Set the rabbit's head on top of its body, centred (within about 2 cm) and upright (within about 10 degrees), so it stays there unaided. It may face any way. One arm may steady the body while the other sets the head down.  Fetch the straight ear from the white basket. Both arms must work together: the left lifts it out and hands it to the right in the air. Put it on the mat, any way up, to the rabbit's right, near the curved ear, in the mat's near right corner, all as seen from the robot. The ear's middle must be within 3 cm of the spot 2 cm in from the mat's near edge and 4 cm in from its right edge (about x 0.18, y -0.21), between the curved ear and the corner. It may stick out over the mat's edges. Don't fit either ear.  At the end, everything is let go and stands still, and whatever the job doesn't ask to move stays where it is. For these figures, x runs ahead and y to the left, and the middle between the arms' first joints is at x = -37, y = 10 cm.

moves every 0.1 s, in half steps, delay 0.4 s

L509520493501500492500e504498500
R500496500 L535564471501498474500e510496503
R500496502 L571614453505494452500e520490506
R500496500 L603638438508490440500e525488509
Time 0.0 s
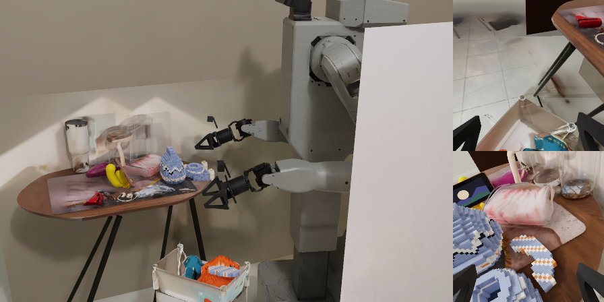C520 R469681763407535494505529596089e627671751 L480685640408537489489502599089e639671660

R498496500 L605622450509492447500e525488509
R498496500 L575576469508494465500e515492508
R500496500 L532528485503496486500e506498505
L503500494
R500496500 L492492497
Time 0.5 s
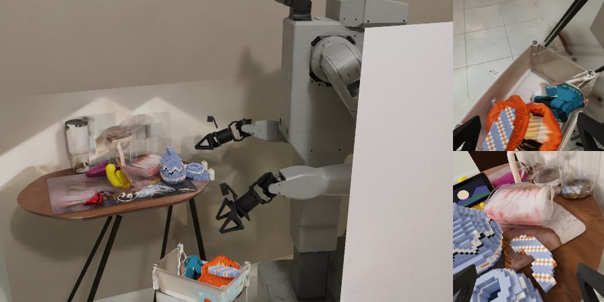C520 R469681763407535494505529596089e627671751 L499711630430570490487501599089e642670661

R498496502 L494494497
R498496500 L494492495
L494492495
L494492497
L494494497
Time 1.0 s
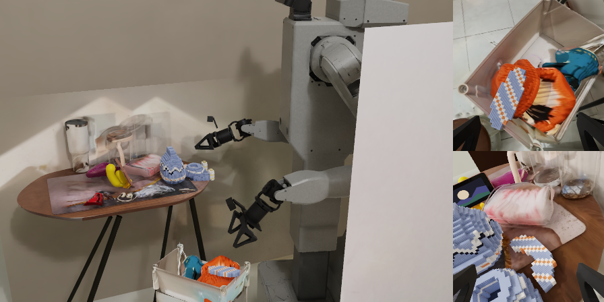C520 R469681763407535494505529596089e627671751 L504716628435576489485501599089e644669661

L494494495
L494492495
L494492495
L494492495
L494492497
L494492495
L491498493498502502500e492504499
L481508486498506504500e484508496
L468520475497514508500e470514495
L463534464497520508500e461520492
L464544460495524506500e453522489
L469550467498528502500e449522489
L479550470498530500500e449522491
L487546473498526498500e455518491
L494538481500522496500e463514492
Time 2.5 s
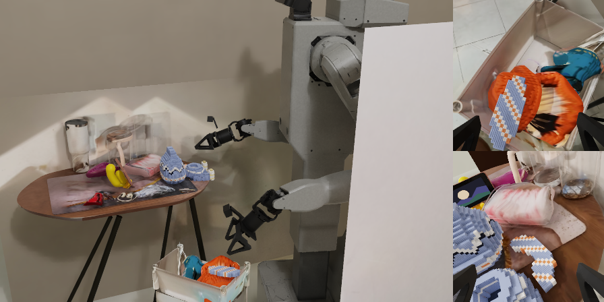C520 R469681763407535494505529596089e627671751 L499724625432573500501501600089e639672660

L495522487500514498500e474510495
L491502491e486504499
L491494493
L493492493
L493492493
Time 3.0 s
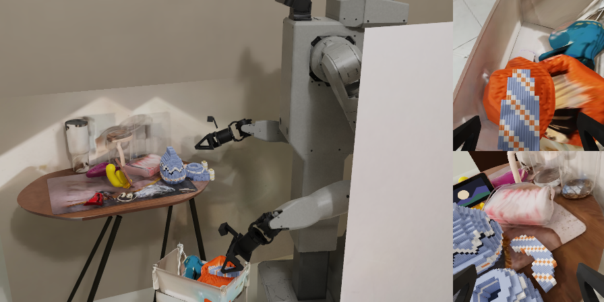C520 R469681763407535494505529596089e627671751 L498736621436575516524499597089e630675658

L493492493
L493492493
L493492493
L495494493
L496496498
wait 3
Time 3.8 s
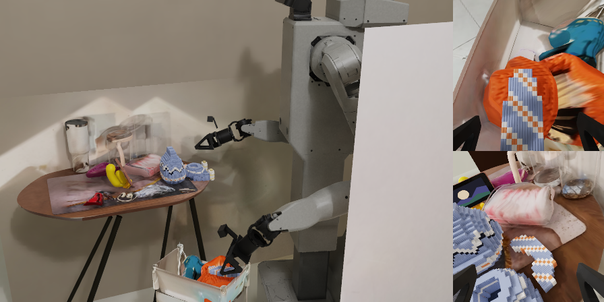C520 R469681763407535494505529596089e627671751 L497736620436575516524500597089e629676658

L492508499500500500495
L486516501500498500495
L482518502500498500490
L490512503500500500490
L494510501500500500490e497500486
L494514501500500500490e498500484
L494516503502500498490
